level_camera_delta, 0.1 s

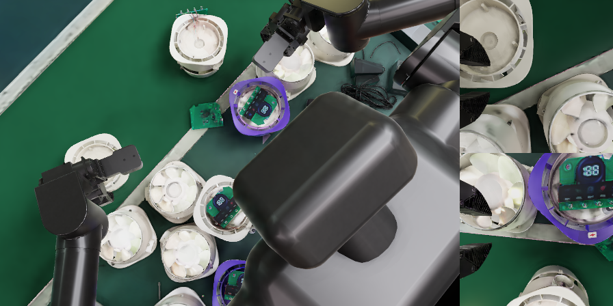R 111 1064 434, -14 98 10, -80 -17 58, 36. L -297 1086 88, 0 100 0, 40 0 -92, 34. Camera 1187, 0 99 15, 100 0 0

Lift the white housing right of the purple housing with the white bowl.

R499507500500501500501 L500500500500500500501
